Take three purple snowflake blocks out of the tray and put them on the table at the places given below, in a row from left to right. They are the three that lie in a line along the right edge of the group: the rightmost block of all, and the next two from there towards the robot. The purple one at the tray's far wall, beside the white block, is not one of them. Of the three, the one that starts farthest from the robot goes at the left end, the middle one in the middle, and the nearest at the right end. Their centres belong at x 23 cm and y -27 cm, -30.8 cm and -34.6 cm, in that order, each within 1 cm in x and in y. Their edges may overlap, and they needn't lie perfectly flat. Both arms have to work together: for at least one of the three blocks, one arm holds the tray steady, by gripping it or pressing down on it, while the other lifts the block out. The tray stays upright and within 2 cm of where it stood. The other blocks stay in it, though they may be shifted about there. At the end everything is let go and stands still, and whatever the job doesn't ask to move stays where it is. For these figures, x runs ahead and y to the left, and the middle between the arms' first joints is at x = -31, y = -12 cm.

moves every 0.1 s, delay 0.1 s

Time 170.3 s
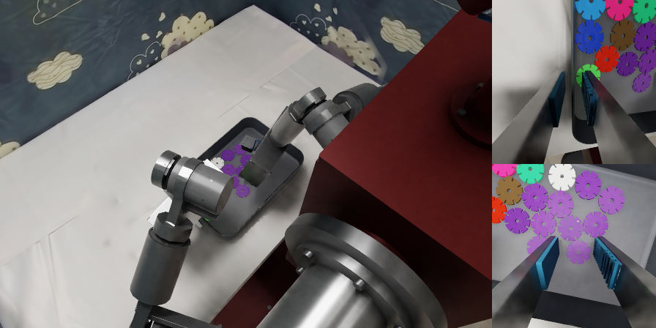C559 R504686358473595515550500587039e570646376 L478686328505598518566483573016e465652267

L500499500500500500493
L500500500500500500495
L500500500500500500495
hold
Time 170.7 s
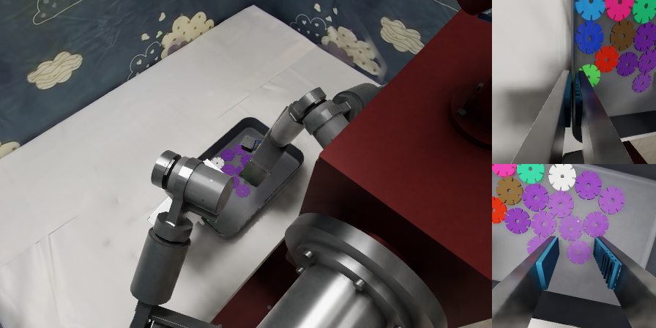C559 R504686358473595515550500587039e570646376 L478686328505598519566483573003e465652267

hold
hold
hold
L500500500500500500505
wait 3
R500502501
R501503501
R501504501
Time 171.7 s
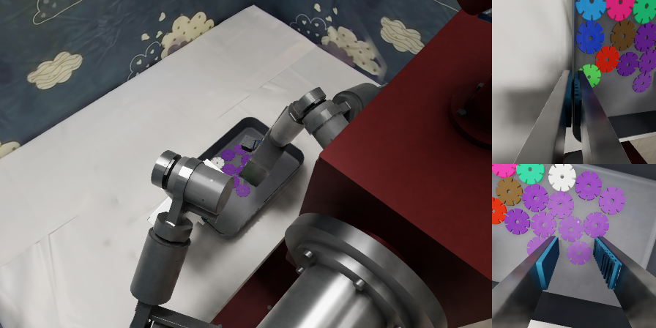C559 R504686358473595515550500587039e570646377 L478686328505598518566483573002e465652267

R501504501e498496513
R501503501e497495515
R501503502
R501503501
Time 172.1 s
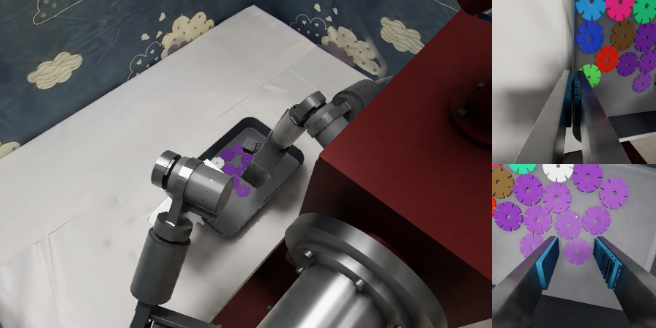C559 R505688358473595515550500587039e570646380 L478686328505598518566483573002e465652267

R501503501
R500504500e498496510
R500503500e497495511
R500500500
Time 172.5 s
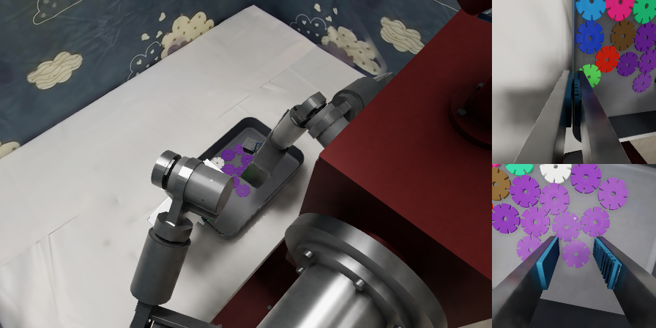C559 R505689359473595516550500586039e570645382 L478686328505598518566483573002e465652267

R500500500
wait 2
R500500500500500500495
R500501500500500500495
R500501500500500500492
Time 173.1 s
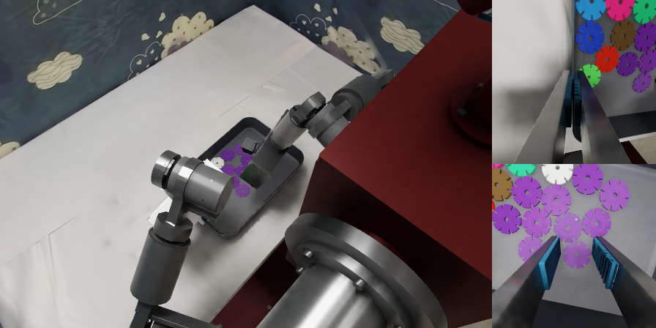C559 R505689358472595516550500587035e569645383 L478686328505598518566483574002e465652267

R500500500500500500492
R500500500500500500492
R500500500500500500492
R500500500500500500495
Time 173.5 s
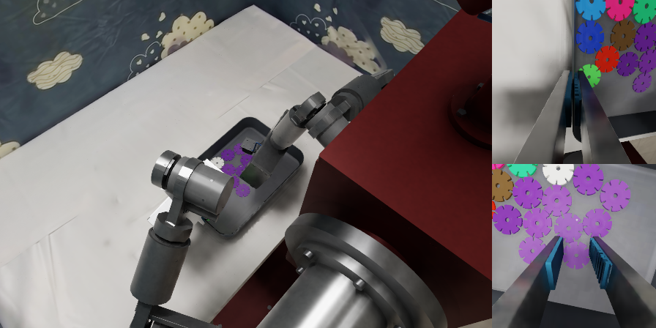C559 R504689358472595515550501587029e569645383 L478686328505598518566483574002e465652267

R500500500500500500495
R500500500500500500506
hold
hold
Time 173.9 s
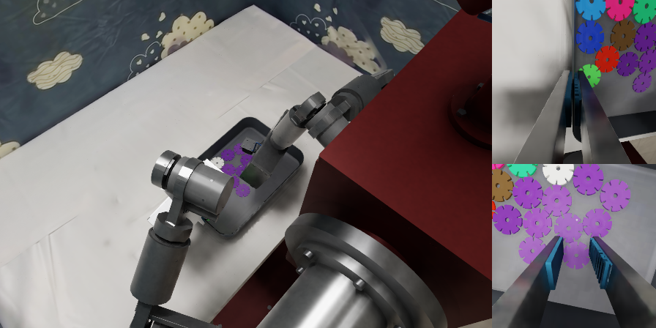C559 R504689358472595515550501587029e569644383 L478686328505598518566483574002e465652267

hold
R500494501
R500488502
R498480513500501500500
R495474522500502500500
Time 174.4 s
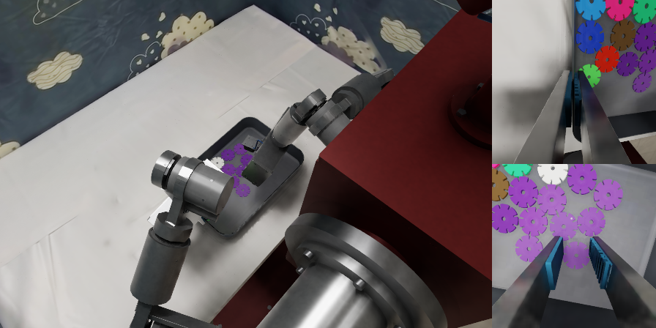C559 R506687360474595516551499586029e569643385 L478686328505598519566483574002e465652267

R492477538500504500500e492483528
R491482550500505500500e497483535
R490488559500505500500
R489493559500505500500
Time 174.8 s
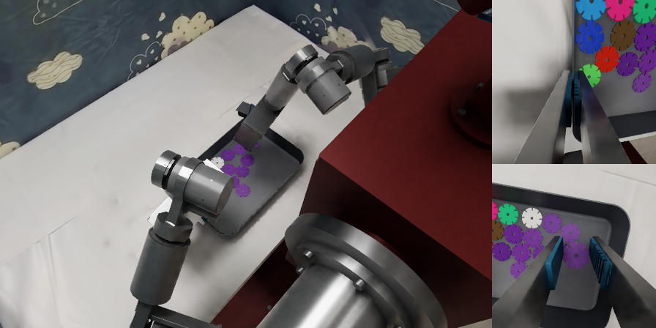C559 R502678377474595517555499584029e566638395 L478686328505598519566483574002e465652267

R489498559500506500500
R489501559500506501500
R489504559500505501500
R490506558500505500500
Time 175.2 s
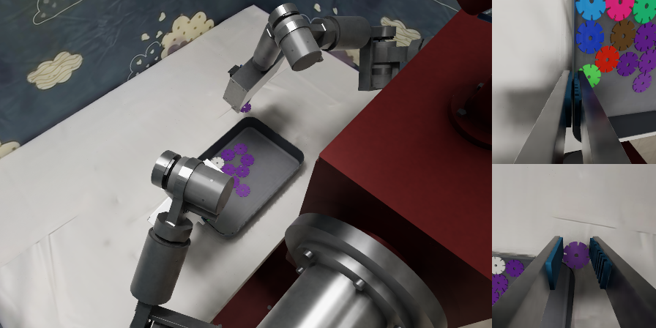C559 R497678402476595519561500579029e569633406 L478686328505598519566483574002e465652267

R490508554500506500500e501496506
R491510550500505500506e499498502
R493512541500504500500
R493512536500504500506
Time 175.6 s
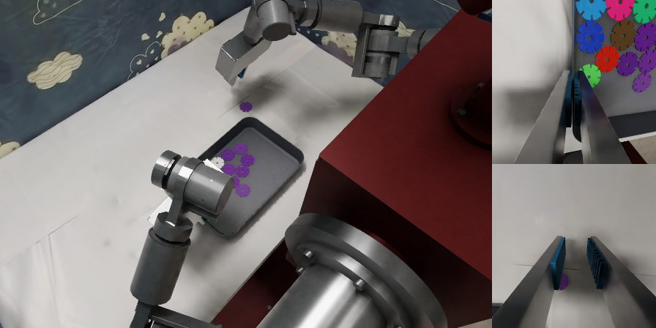C559 R493682424477595521567500574024e570631410 L478686328505598519566483574002e465652267

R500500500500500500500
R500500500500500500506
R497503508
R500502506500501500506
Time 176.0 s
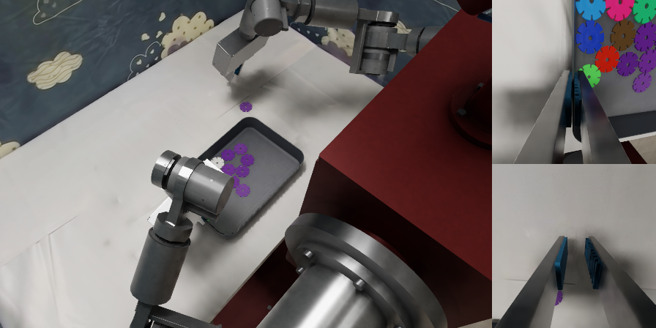C559 R492684429478595521568499573019e569629411 L478686328505598519566483574002e465652267

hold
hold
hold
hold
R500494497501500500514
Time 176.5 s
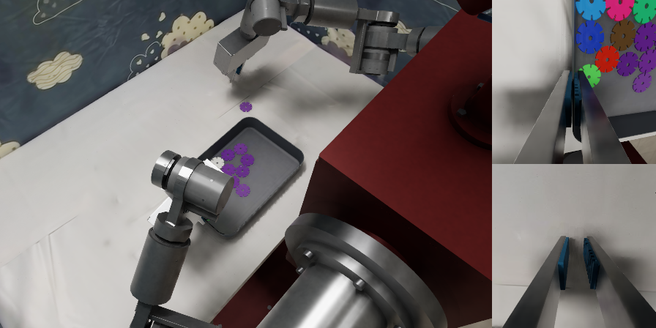C559 R492685430479595521569499573016e570630411 L478686328505598519566483574002e465652267

R501487495502500501508
R507486481506501506508
R512488467509502510507
R516502462510502510513e523538476
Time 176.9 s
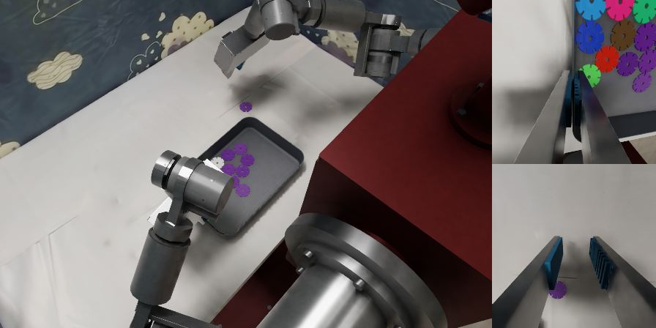C559 R493678424471592527569500572032e573633409 L478686328505598519566483574002e465652267

R514510463511502510510e524538470
R511517471508502507500
R507519479505501505500
R504515489503500503500
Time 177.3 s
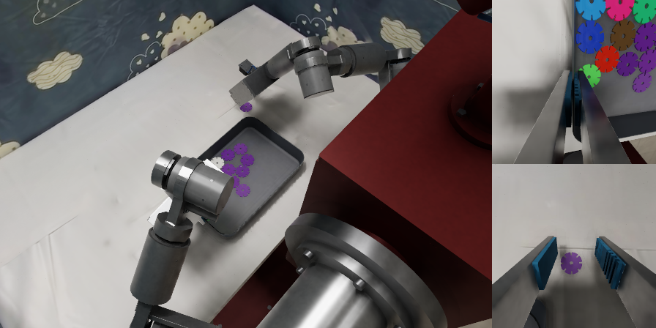C559 R498683411462583540572500570043e581646401 L478686328505598519566483574002e465652267

R502511496
R501506499
hold
hold
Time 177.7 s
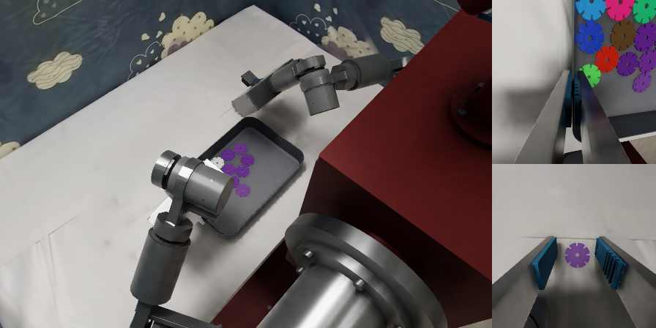C559 R499686408460582541571500570043e585648399 L478686328505598519566483574002e465652267

hold
R500502501
R500503501
R501504500
R501504500500501500500
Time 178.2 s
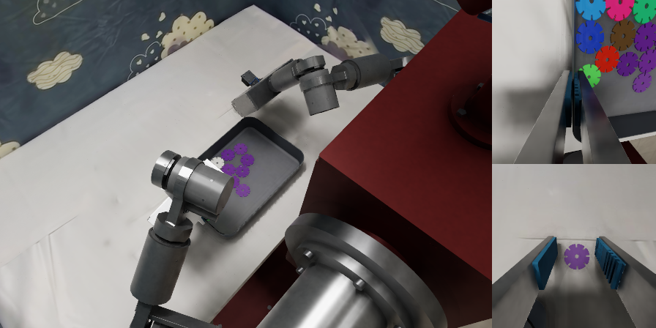C559 R499687409460582541571500570043e585648399 L478686328505598519566483574002e465652267

R501504500
R500503500
R500503500
R500503500
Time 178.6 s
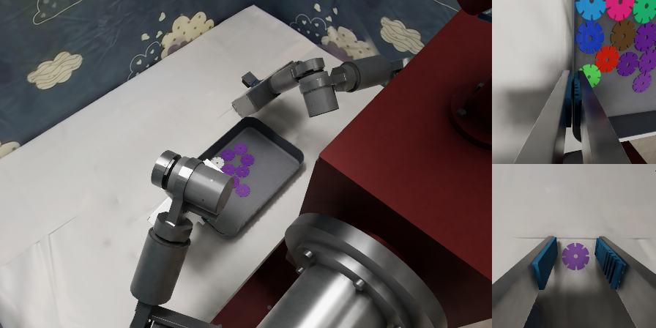C559 R499688409460582541572500569043e585649398 L478686328505598519566483574002e465652267

R500503500
R500503500
R500500500
R500500500
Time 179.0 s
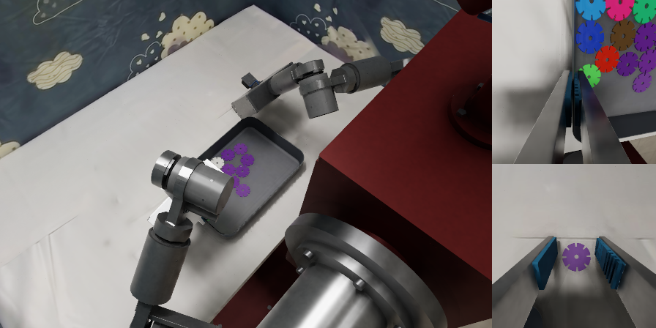C559 R499689409460582541572500569043e586649398 L478686328505598519566483574002e465652267

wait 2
R500501500500500500495
R500501500500500500495
R501501501500500500492
R500500500500500500492
